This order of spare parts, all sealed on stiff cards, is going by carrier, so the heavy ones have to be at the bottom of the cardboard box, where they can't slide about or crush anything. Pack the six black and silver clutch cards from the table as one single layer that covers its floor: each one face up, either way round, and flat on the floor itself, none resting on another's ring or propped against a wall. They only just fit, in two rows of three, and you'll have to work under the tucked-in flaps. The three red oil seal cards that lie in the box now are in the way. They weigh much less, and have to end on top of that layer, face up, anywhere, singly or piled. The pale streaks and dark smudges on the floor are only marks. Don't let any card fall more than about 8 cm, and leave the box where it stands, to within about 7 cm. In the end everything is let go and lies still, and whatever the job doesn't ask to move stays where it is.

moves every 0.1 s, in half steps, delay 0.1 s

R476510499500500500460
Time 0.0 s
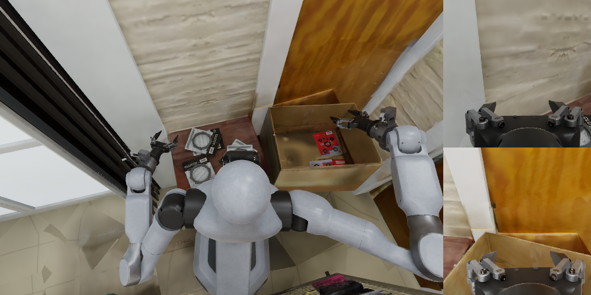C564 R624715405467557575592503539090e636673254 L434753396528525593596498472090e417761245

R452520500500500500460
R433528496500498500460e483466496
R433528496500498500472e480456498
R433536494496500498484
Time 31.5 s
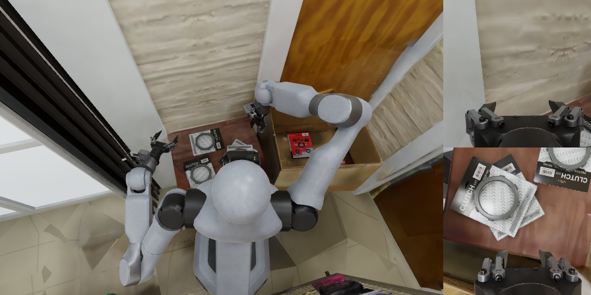C564 R532768404492599494455501589054e589641348 L434753396528525593596498472090e417761245

R430520490492506515500
R430520490494506515500e506534532
R432520490494504515500e508538531
R430520488492504517500
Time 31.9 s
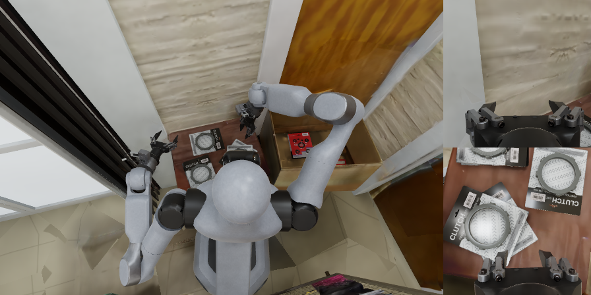C564 R518771402481598490458501591054e589647354 L434753396528525593596498472090e417761245

R430520490492506515500
R430522490493506513500
R428522491493504513500
R430522488493504513500
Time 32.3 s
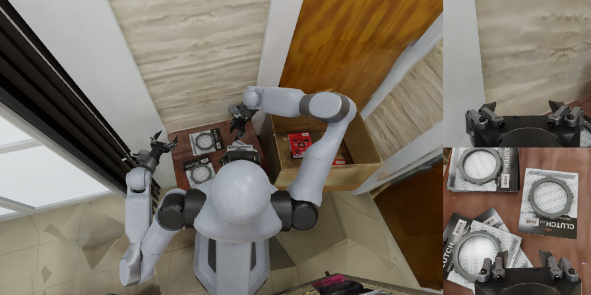C564 R503775401470594486462502593054e588653360 L434753396528525593596498472090e417761245

R430522488493504513500e494544531
R432520488493504511500e494546531
R436518490495502509500
R457512493497502506500
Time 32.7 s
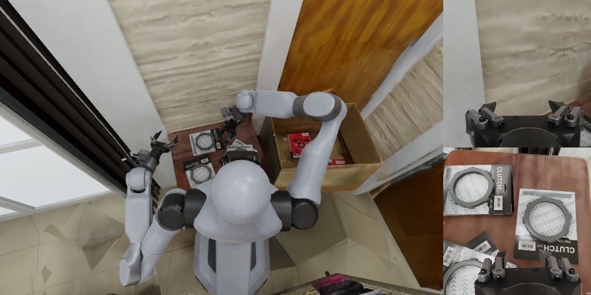C564 R490778399462591483465503594054e586661365 L434753396528525593596498472090e417761245

R465510494
R467510496498502502500
R467510492498500504500e500534516
R481508496e512534513
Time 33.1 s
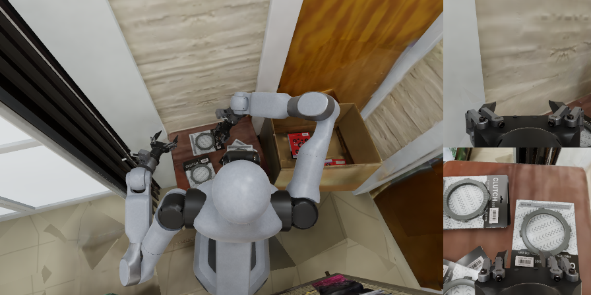C564 R483780398459590482466503594054e583664368 L434753396528525593596498472090e417761245

R483504496
R482502498
R482504498
R483506496e501524510
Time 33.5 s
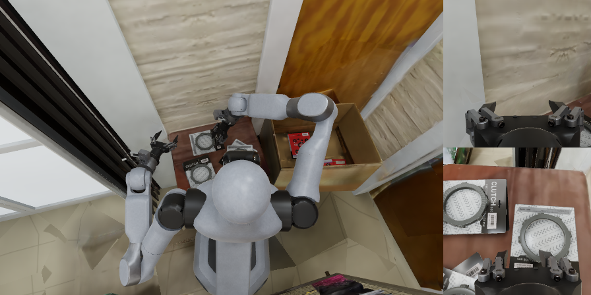C564 R479781397458589482466503594054e583668370 L434753396528525593596498472090e417761245

R484506498e503528512
R483504494
R488502497
R494502497
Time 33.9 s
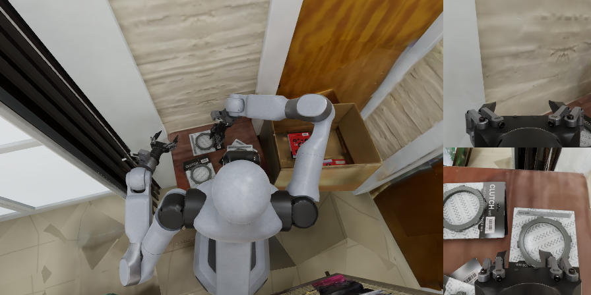C564 R477782397458589482466503594054e583672371 L434753396528525593596498472090e417761245

hold
hold
hold
R489518495500500500480
R483532492500500500480
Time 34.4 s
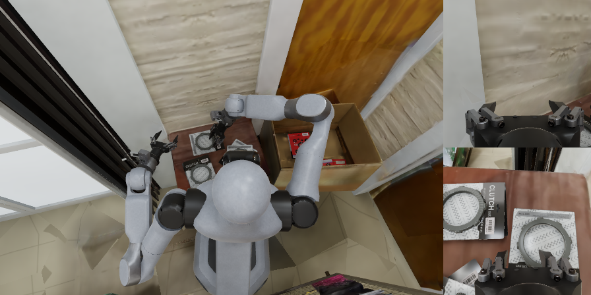C564 R476783397458589482466503594051e582672372 L434753396528525593596498472090e417761245

R484536488498500498485
R489528493500500498495
R491522495e501530510
R494520497e507532509
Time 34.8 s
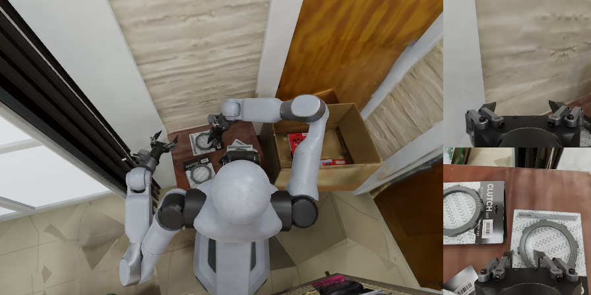C564 R473788395459589482466503594034e580676373 L434753396528525593596498472090e417761245

R491514495
R494512499
R494512499
R494514497
